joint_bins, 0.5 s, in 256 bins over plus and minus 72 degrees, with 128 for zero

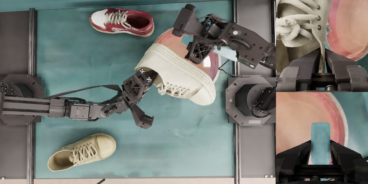R joints -35 -10 31 -3 55 -8, 203 -204 145, 17 16 -97, 89 -45 9, 31. L joints -5 12 17 96 39 -30, 85 -68 202, 56 -76 -34, -29 20 -93, 3. Camera 4 -9 854, 3 0 -100, 0 -100 0

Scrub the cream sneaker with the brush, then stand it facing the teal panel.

129 137 138 127 111 129 0 128 128 128 128 128 128 0
